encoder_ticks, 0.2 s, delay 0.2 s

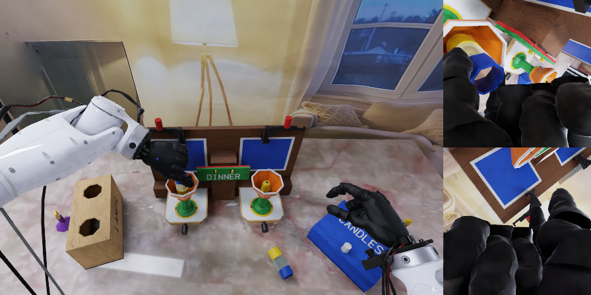R joints -120 -72 111 -116 -24 -26 6, 387 -241 273, 30 95 -7, -95 30 -9, 9, tips -8 -140 175, -8 -161 177, -18 -134 104, -4 -136 98, 14 -135 95. L joints 20 -45 -11 -74 118 -41 64, 484 112 215, 0 -1 -100, -7 -100 1, 28, tips 10 132 195, 9 174 183, 1 131 108, 14 131 99, 30 132 94. Camera 84 -9 723, 71 2 -70, 3 -100 0
687,1231,3306,730,1779,1751,2121,9,-8,-140,175,-8,-161,177,-18,-134,104,-4,-136,98,14,-135,95,2280,1532,1919,1207,3386,1579,2780,28,10,132,195,9,174,183,1,131,108,14,131,99,30,132,94

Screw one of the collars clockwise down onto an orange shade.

687,1231,3306,730,1779,1751,2121,11,-8,-139,175,-8,-161,177,-18,-134,104,-4,-136,98,14,-135,95,2235,1486,1973,1292,3448,1628,2903,0,10,132,195,9,174,183,1,131,108,14,131,99,30,132,94
